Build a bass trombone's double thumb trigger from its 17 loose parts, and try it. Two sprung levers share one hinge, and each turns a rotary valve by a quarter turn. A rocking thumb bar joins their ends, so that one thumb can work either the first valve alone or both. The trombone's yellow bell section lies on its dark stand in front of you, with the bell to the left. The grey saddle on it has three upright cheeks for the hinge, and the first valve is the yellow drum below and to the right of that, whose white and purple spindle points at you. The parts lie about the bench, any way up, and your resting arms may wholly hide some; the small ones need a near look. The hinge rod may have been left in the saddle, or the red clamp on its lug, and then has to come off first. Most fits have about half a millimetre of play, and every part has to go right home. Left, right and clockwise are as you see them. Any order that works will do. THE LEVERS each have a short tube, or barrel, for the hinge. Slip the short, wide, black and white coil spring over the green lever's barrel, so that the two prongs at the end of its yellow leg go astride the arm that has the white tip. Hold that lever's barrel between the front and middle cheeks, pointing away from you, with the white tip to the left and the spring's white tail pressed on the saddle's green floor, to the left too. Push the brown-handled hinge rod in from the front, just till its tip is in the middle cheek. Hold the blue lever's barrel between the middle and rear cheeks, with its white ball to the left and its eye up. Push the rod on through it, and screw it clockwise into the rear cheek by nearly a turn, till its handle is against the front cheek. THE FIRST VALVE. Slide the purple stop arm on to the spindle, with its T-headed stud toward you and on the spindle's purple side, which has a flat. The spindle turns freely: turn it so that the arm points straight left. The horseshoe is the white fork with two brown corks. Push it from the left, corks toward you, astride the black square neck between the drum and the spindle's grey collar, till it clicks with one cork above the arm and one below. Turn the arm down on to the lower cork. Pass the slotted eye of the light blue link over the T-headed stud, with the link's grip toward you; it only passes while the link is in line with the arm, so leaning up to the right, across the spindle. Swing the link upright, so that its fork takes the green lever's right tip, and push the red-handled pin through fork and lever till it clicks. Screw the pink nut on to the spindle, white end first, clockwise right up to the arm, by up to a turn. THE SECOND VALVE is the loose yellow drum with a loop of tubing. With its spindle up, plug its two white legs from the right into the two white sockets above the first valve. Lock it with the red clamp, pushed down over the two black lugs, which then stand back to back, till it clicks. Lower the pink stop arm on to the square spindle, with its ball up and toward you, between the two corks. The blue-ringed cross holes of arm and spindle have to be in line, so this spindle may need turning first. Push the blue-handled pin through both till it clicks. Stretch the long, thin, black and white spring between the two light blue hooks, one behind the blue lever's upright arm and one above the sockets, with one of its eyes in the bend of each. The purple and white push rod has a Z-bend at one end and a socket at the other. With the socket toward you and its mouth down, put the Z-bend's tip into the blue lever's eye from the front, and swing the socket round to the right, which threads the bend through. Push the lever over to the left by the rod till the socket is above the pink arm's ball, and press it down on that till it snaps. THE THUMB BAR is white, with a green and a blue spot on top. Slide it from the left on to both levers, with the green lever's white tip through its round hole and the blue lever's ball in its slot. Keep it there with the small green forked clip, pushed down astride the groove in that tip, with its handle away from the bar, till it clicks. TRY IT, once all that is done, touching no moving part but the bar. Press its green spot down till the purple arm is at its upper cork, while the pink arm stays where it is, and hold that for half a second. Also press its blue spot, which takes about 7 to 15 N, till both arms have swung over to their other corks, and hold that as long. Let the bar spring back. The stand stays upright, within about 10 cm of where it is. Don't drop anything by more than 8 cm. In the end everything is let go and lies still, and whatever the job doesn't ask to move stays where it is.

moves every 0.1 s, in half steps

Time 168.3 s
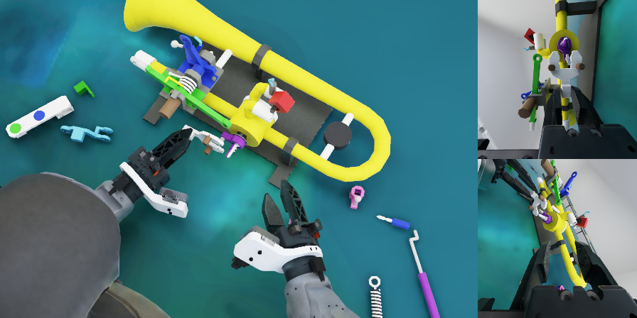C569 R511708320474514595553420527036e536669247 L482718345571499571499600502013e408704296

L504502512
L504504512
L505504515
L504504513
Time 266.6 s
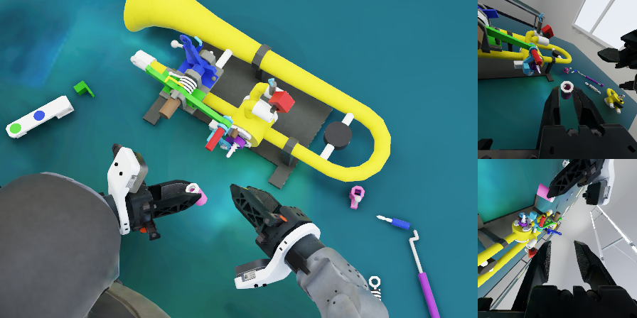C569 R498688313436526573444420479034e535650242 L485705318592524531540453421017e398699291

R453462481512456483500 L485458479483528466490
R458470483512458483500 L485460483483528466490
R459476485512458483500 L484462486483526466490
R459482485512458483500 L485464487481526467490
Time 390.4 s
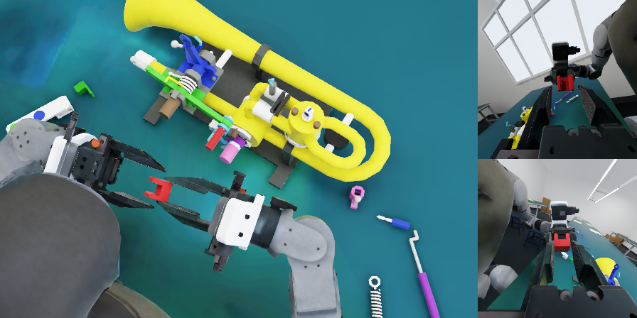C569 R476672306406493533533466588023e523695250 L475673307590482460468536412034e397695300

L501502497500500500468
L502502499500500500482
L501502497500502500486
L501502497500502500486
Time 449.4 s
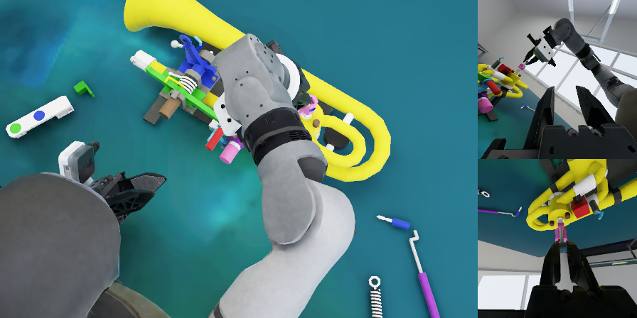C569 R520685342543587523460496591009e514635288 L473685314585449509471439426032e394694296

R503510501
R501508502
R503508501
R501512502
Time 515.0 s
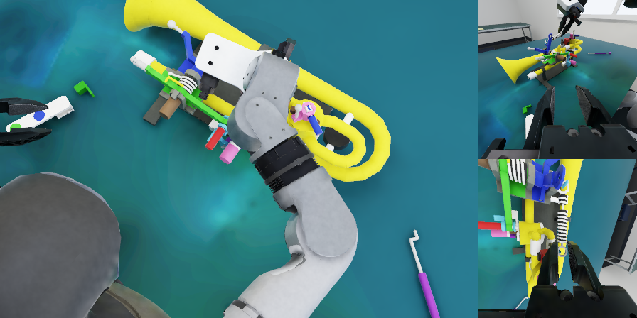C569 R506691357497583555538450578012e521660291 L434692339592532523525498403032e381655292

R507500496
R508500498
R508500498
R508500498
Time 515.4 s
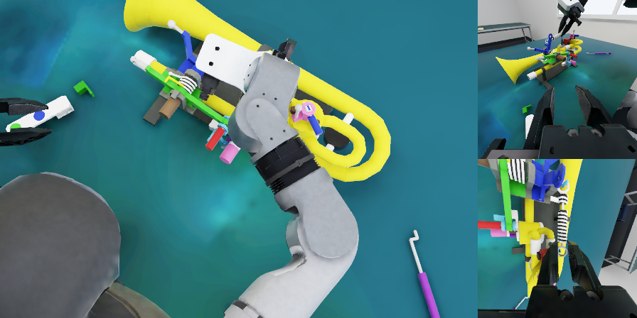C569 R506691357497583555538450578012e521660291 L434692339592532523525498403032e381655292

R506500499
R506500499
R506500499
R504500500
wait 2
R505502502497502499490
R510504502
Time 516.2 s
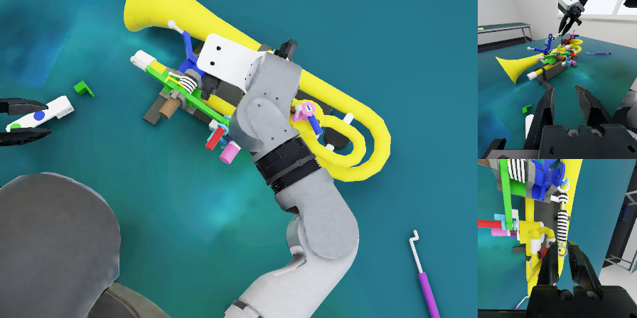C569 R507691357497584555539451578012e521660291 L434692339592532523525498403032e381655292

R510504502
R505504502
R506502499
R506502499
R506502499
R504502500
R504502500
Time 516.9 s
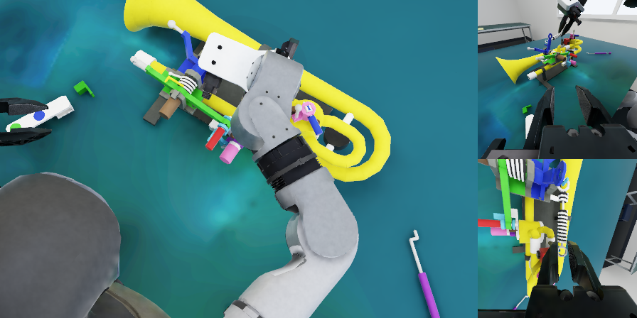C569 R507691357497584554538451578012e521660291 L434692339592532523525498403032e381655292

R504502500
R504502500
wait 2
R503500501500504500490
R505500502
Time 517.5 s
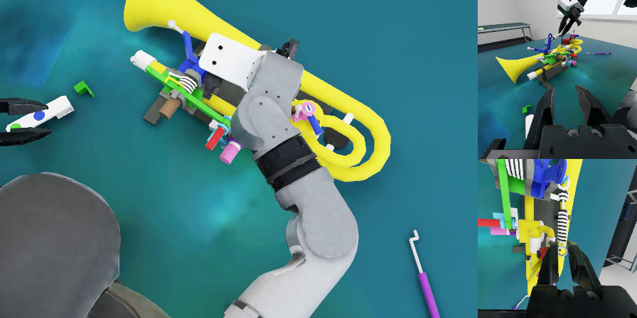C569 R507692357497584554539451578012e521660291 L434692339592532523525498403032e381655292

R505504502504504503490
R503506501508502507490
R501506502510502511490
R499506503511500513490
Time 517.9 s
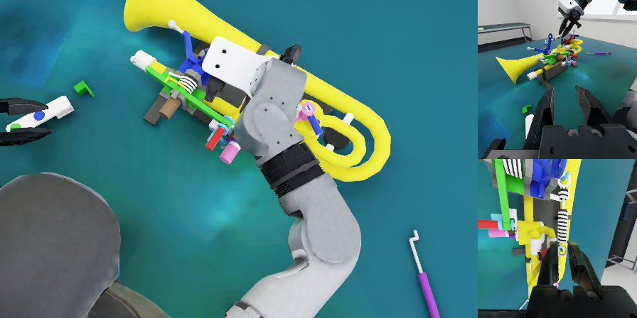C569 R508694357495582556542450576012e522662290 L434692339592532523525498403032e381655292

R497506504509500513490
R499504503508500512490
R497502504507502510490
R494502505507502510490
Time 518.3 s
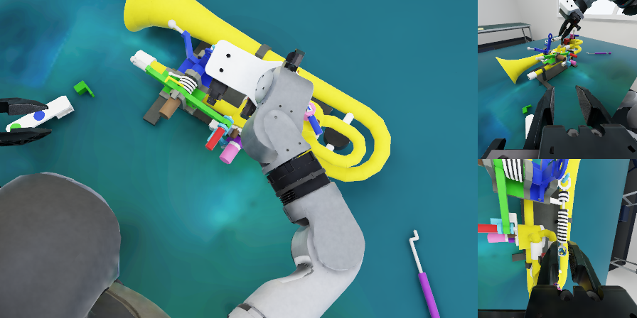C569 R507695357490580559544450574012e523665288 L434692339592532523525498403032e381655292

R492502506507502510490
R494498505505500506490
R493496504
R493498504
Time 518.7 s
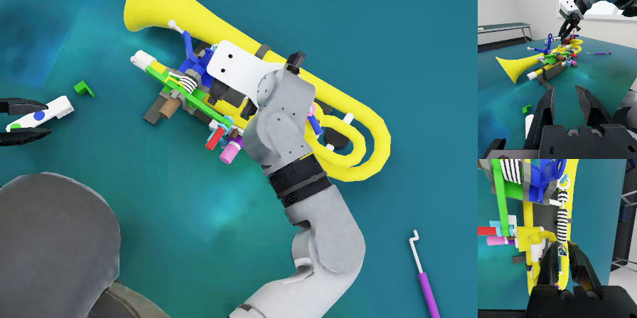C569 R507696357489579561546450573012e523666288 L434692339592532523525498403032e381655292

R493498504
R495498503
R495498503
R500500500500500500490
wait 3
R494496501501498502490
R488490504503496501490
R488492504503496501514
R490492503503496501509
R490492503501496502505
R487494502
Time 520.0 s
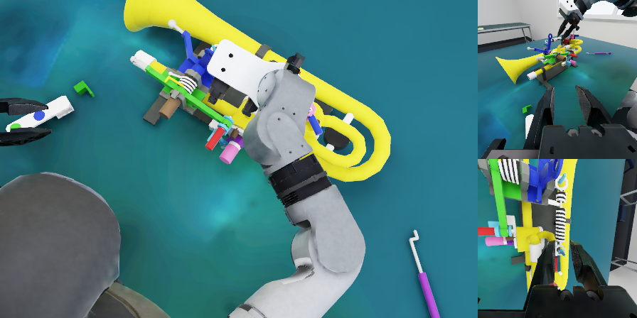C569 R507695358489578561547450573021e523666288 L434692339592532523525498403032e381655292

R487494502
R487494502
R487494502
R489496501
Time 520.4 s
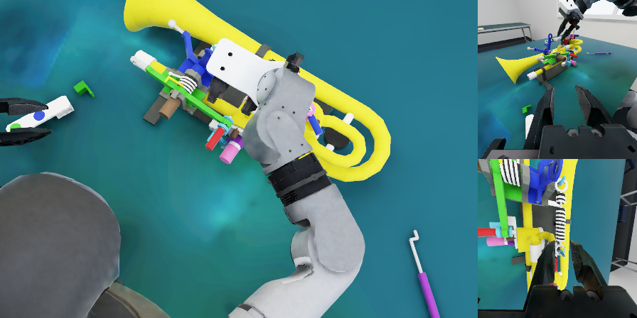C569 R507695358489579561547450573021e523665288 L434692339592532523525498403032e381655292

R493498499
R496498500
R496498500
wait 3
R499486485
R499474471
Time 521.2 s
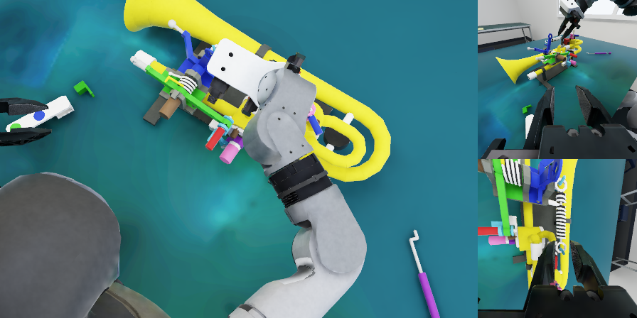C569 R507694356489579561547450573021e524665287 L434692339592532523525498403032e381655292

R511460459496508511500
R517456453493514521500
R528454453488522530500
R530456453488524535500
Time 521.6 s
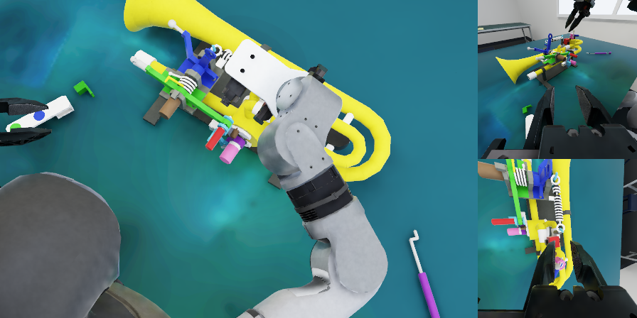C569 R512686348486580558560460569021e528661282 L434692339592532523525498403032e381655292

R530450440488524535500
R529446425488524533500
R527456419489518523526
R524470423489512514526
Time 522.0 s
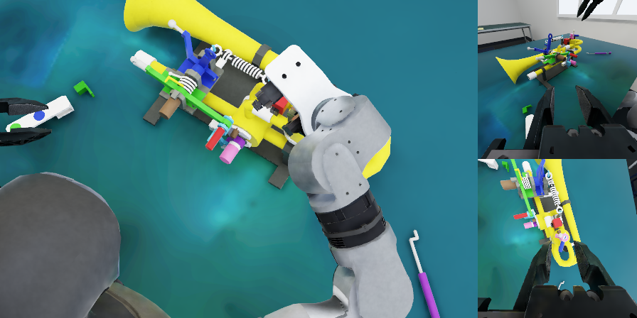C569 R519677336481581556576476561038e533656275 L434692339592532523525498403032e381655292

R523478426488508508514
R514490453491506504500
R523504457487506497500
R537512453485506492500
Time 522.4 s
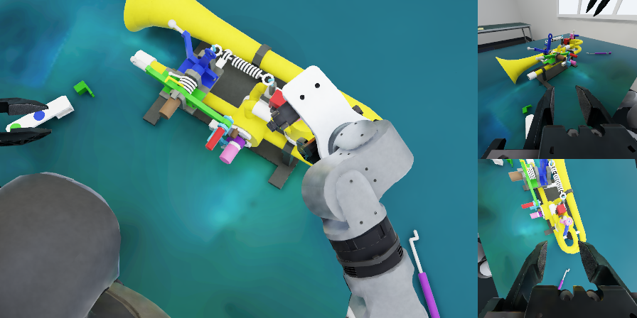C569 R524675326483584552579480558045e535653267 L434692339592532523525498403032e381655292

R555518439481508489500
R536516460485504492500
R537522462483506493500e501482466
R546526457482508491500e499482462
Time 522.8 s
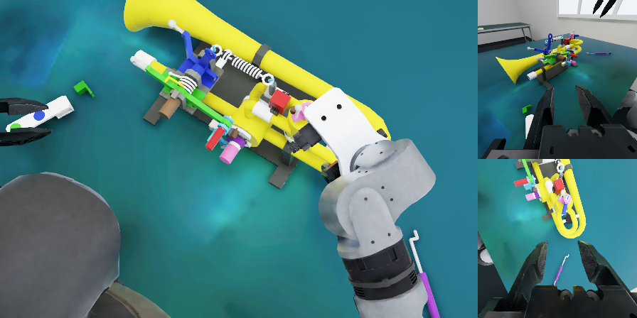C569 R532676318491589545580480557045e536650260 L434692339592532523525498403032e381655292

R556534443479510493500
R538528461483506497500
R539530462483508497500
R549536460482510496500
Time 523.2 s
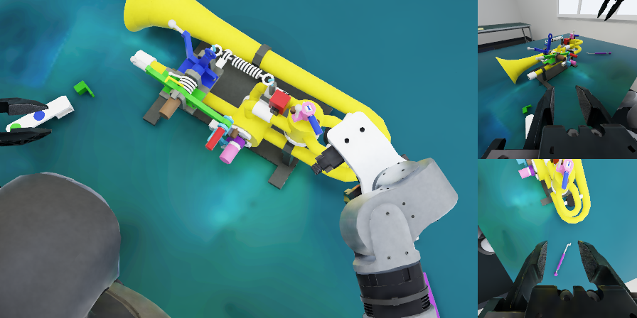C569 R539680310495593536582483555045e536648254 L434692339592532523525498403032e381655292

R564542450480514492500
R546532466486510494500
R546532466487510493500
R552538461486512494500
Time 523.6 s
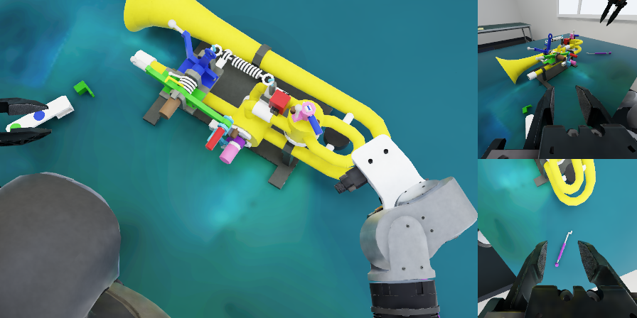C569 R547686303500596528585485551045e536648251 L434692339592532523525498403032e381655292

R564544450483516493500
R546530466487510496500
R546532463487510496500
R550540457487512496500
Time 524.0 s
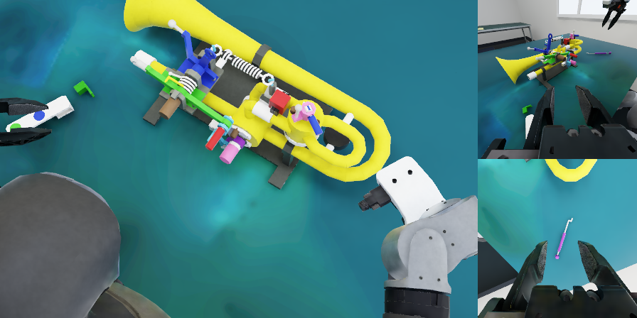C569 R555692297504598520587487547045e536649248 L434692339592532523525498403032e381655292

R558550446484516495500
R542534463489512496500
R535538462491510500500
R536548455490512503500
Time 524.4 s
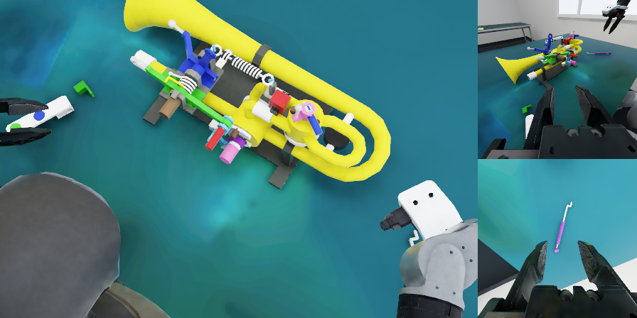C569 R562699290507599513590489542045e536650247 L434692339592532523525498403032e381655292

R539558445489514505500
R529538461493512504500
R527542460496510504500
R528552453494512505500
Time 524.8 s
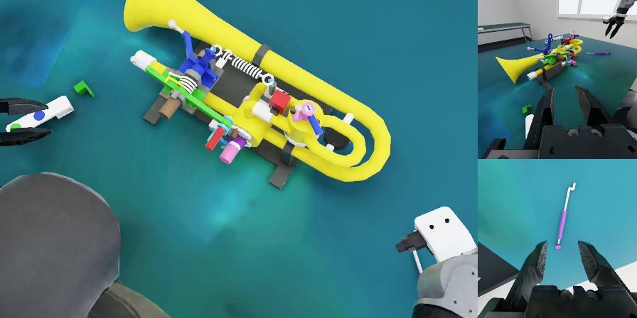C569 R567707283505600509593493537045e536651246 L434692339592532523525498403032e381655292

R530564445493514508500
R523542462496510504500
R524542459498510505500
R524544454496512506500
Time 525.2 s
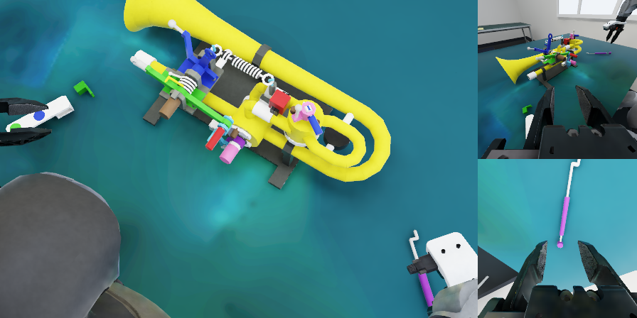C569 R570715277501600507595497532045e536654247 L434692339592532523525498403032e381655292

R525548452496512506500
R523538457495510503500
R521530461495510503500
R518526464495508503500
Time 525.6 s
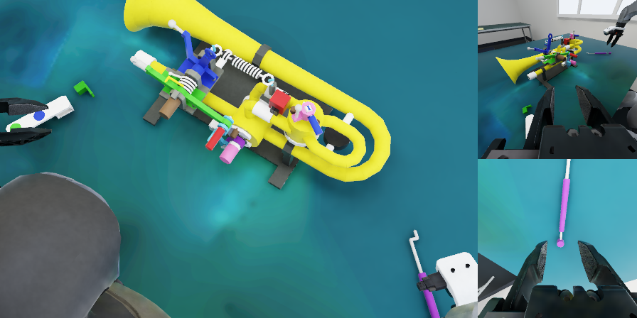C569 R573721273498600506596500528045e537658248 L434692339592532523525498403032e381655292

R514522466496508502500
R512518467496508500500
R510514470496506500500
R509514473494506501500
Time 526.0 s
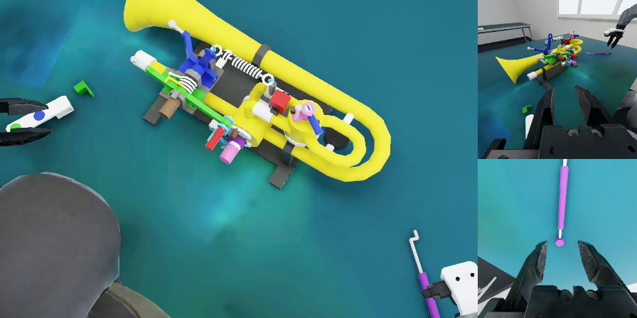C569 R575724271497600506597501526045e537661249 L434692339592532523525498403032e381655292

R509514473494506501500
R508514471494506501500
R509512469494506501500
R508508471494504501500
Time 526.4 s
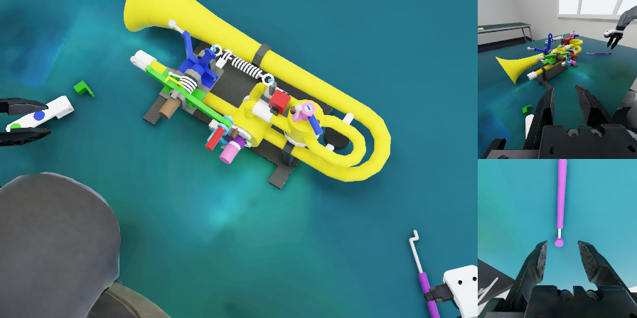C569 R575726270496600506597502525045e537663250 L434692339592532523525498403032e381655292

R507506474493504499500
R505504475493504499500
R504504476493502499500
R504504476493502499500
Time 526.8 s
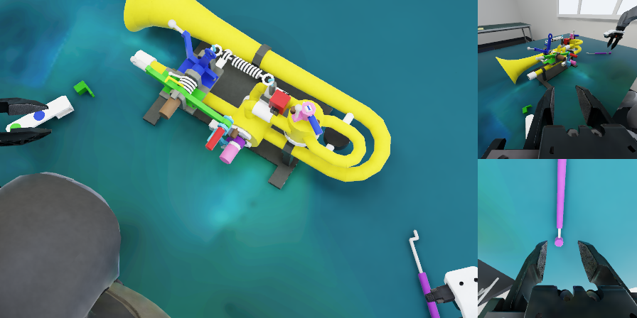C569 R575726269496600506597503524045e537663250 L434692339592532523525498403032e381655292

R504504478493502499500
R504502482
R503500487
R501500493
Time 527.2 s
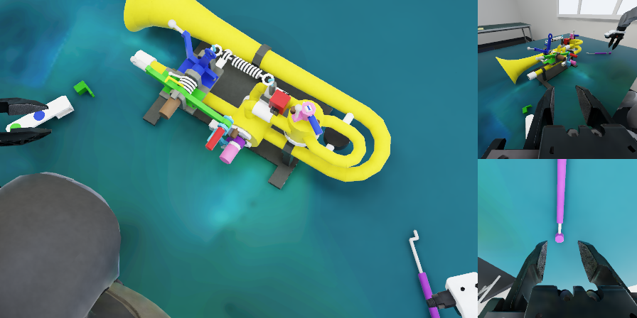C569 R576726267496600503597503523045e537663250 L434692339592532523525498403032e381655292

hold
hold
hold
R499516494500504500486
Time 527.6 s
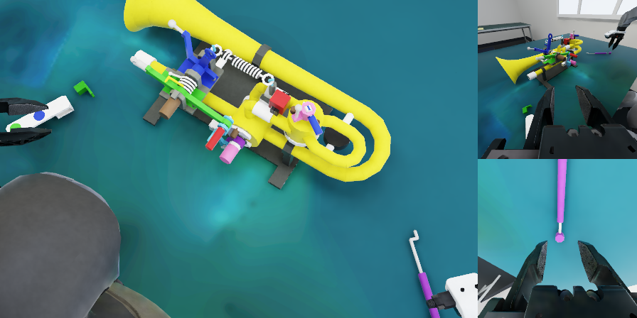C569 R576727266496600503597503523043e537664250 L434692339592532523525498403032e381655292

R498532487499506498486
R497540490500506500492
R497538499
R499532503
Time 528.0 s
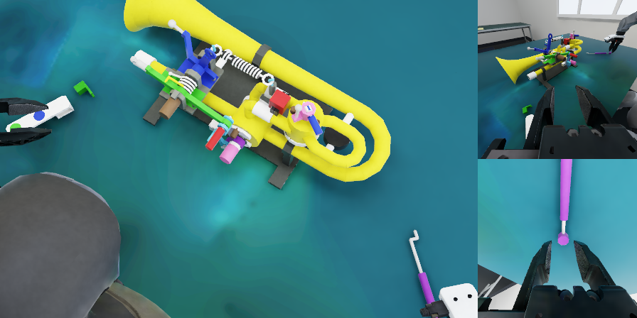C569 R575733264496600501598504521032e537667251 L434692339592532523525498403032e381655292

R501528502
R501518506
R500508504
R502500504502502499468
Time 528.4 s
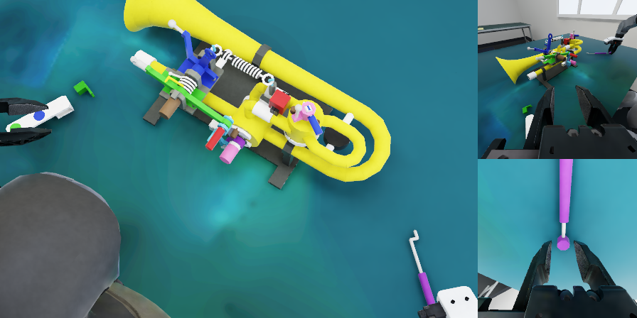C569 R575736264496600501598504521025e537670252 L434692339592532523525498403032e381655292

R500500504502502499468
R500500504502502499483
R500500504502500499484
R499500503502500499484
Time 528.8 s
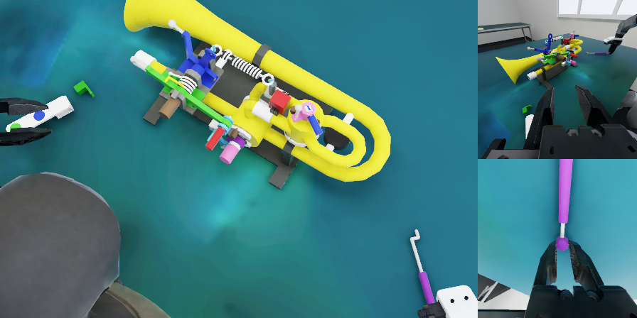C569 R575736264497600502598503521017e537669251 L434692339592532523525498403032e381655292

R499500503502502499484
R498478501
R500454500
R496442502
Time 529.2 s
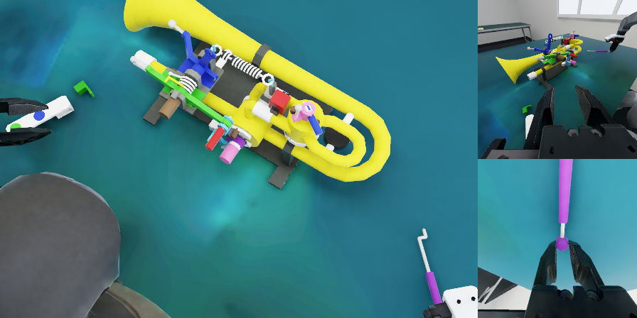C569 R576731263499600502598501519017e537665249 L434692339592532523525498403032e381655292

R495442507
R493466508
R494486505
R496498502
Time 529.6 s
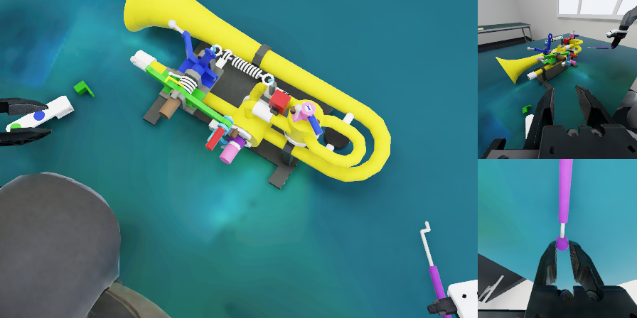C569 R575725264498600502598502520017e537661247 L434692339592532523525498403032e381655292

R499498503
hold
hold
R473500513507494505490 L506500490506506495495
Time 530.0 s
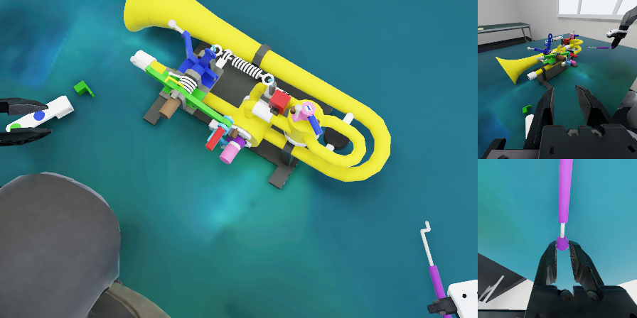C569 R575725264497600502598502520017e537660247 L434692339592531523524498403031e381655292

R443504524513488509490 L510500479513510489495
R421506535518484513490 L512500471517514485500
R437508534515488513490 L508502476513510489500
R436506537517488512490 L507504474511512490500
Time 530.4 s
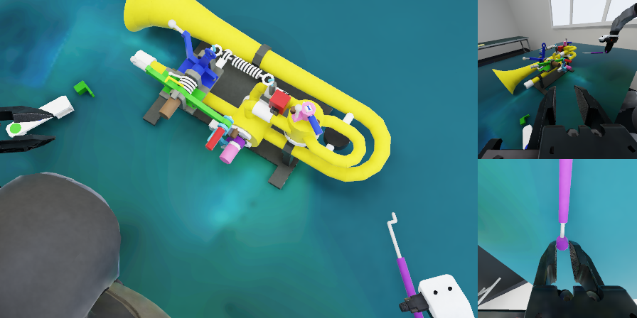C569 R564726268490599510596507527017e536655243 L436691336596522519518505402028e382656293

R431506537517488512490 L508504471513514489500
R419504539521486514490 L511504468516516487500
R437504531517488512490 L505512470509510491500
R437502530515490513490 L507514470507512492500
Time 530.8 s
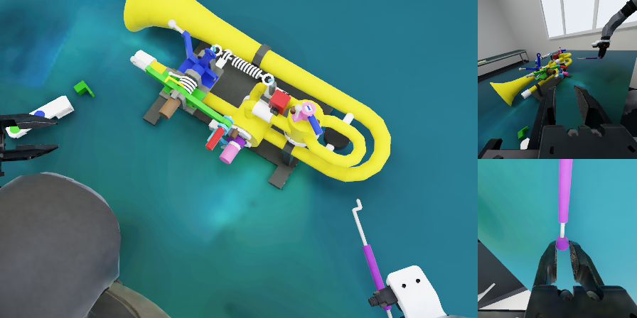C569 R553726273483597518593510534017e534651241 L438690332598512514512514402028e381661293

R430504530515490513490 L511510468511514490500
R417504535519490515490 L513506464514516488500
R437504527513494513490 L510508470510514493500
R436500528513494513490 L511506472512514492500
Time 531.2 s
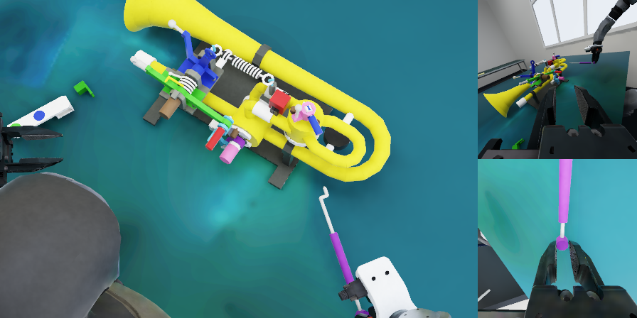C569 R543726278476594526591512539017e534650240 L440691328600503508507521402028e381668291

R430500530515494513490 L512504470515516490500
R414500534517494516490 L513502464516518487500
R434500524513496513490 L511502472512514492500
R437498525513498513490 L512504474513512491500
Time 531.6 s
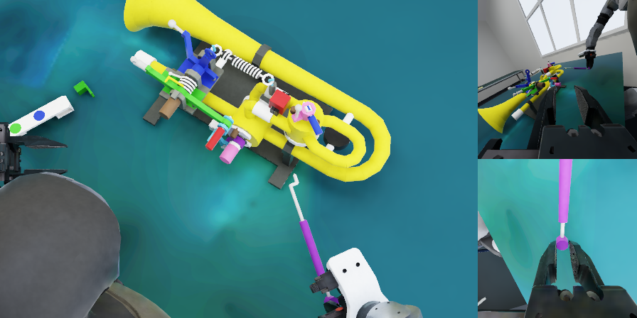C569 R532726283469589533589515543017e534649240 L442691323600495500501529404028e382675290

R429496529514496515490 L515504472517512489500
R416496533516496519490 L518504469521514487500
R434498524512496514490 L513504473514512493500
R432494525513498516490 L517508480516506496500
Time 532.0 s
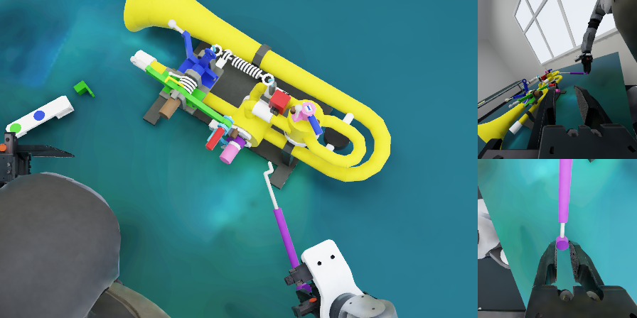C569 R521725287463584539587517546017e534651240 L444691320599489494499539408028e384681289

R425492529513498518490 L522510487521500496500
R411488536517498521490 L529512490526498494500
R433490527513498516490 L521508492518498496500
R433486527513498516490 L521508496518496500500
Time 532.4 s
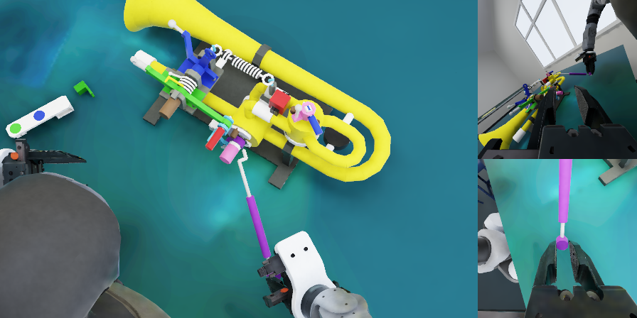C569 R510724292456578545586521547017e535654241 L448693319599486495503550413028e386686288

R426482530514500520490 L521510503521492503500
R411478536518500522490 L528512506526490503500
R433480527513500518490 L521508505520494504500
R434478529513500518490 L514506506518498509500
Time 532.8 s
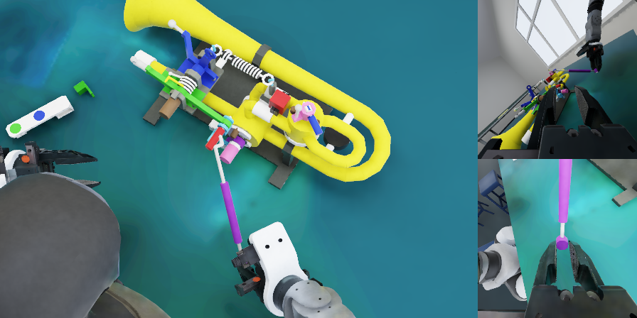C569 R500722297450570552584525548017e536658242 L452695320599488499507560421028e388690287

R428476531514502520490e502548504 L512506510520498513500
R413472537516500523490e502562508 L513504513523498515500
R438474529514500515490 L511502508519500511500
R443468533515502517490 L506500508517502512500
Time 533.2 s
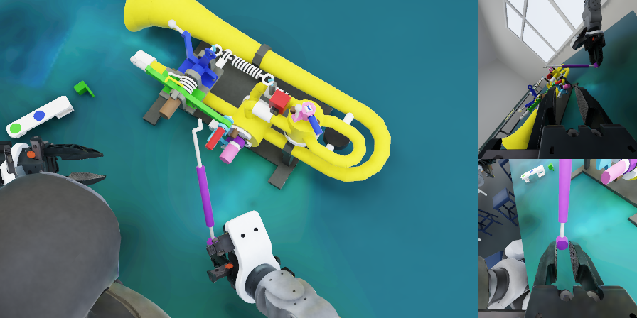C569 R489719303445560558582529548017e536667244 L453696322600496500503570428028e389690288

R433466531513504522490 L504498512519502515500
R419460539516504528490 L503498514521502519500
R441470525513502521490 L504496509516502514500
R443470524511502521490 L503494510516504514500
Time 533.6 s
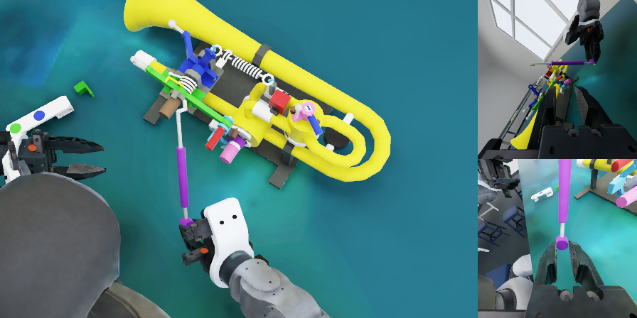C569 R479715309440549564580535548017e535676248 L453696325600505500496576435028e388689290

R437462530513504525490 L502494513518506518500
R425456538515506530490 L502494513521506521500
R433456545513508531490 L502496513524506521500
R437456549514510533490 L502494513528508524500
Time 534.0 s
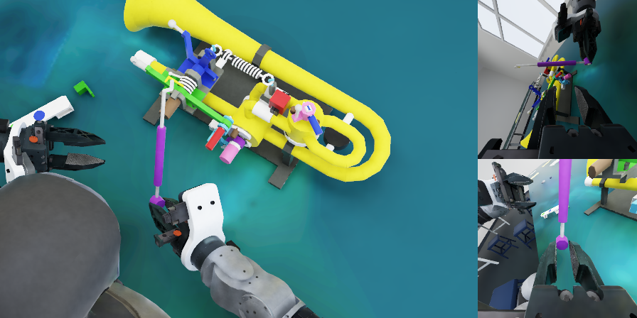C569 R468710316437534570576545547017e531686253 L453696327598517498485583446028e387686293

R454462541512508528490 L501494511525508519500
R462462548512510532490 L499492507528512520500
R467458559514512538490e450552525 L498490505532514520500
R472464543511508530490e459540516 L499492503523512515500
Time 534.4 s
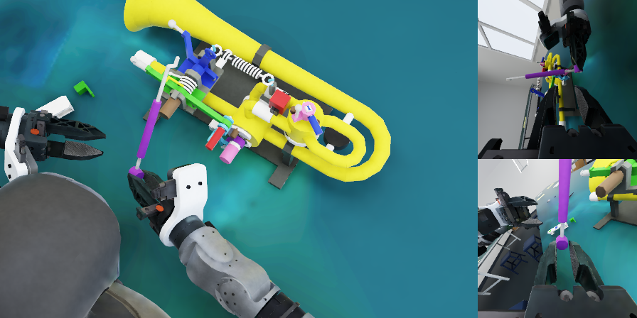C569 R462705325437518576569557544017e523694258 L453695329596529496472588461028e387683297

R481464547512512528490 L499490503525512514500
R477458556514512533490 L499488503530516516500
R477460543513508530490 L499486503537520520500
R492474520509504513490 L496488502538520521500
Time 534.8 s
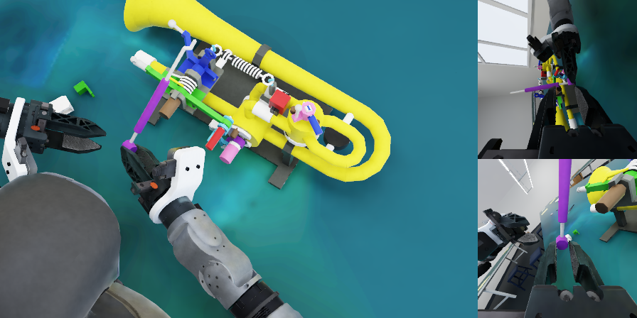C569 R459703333441507581564565541017e517699261 L453693330592539493461590480028e388681301

R492478502507500505490 L496488502538520521500
R488476499507498505490 L496488502538520521500
R487476497507498505490 L496486502539520521500
R487476497507498505490 L496488502538520521500
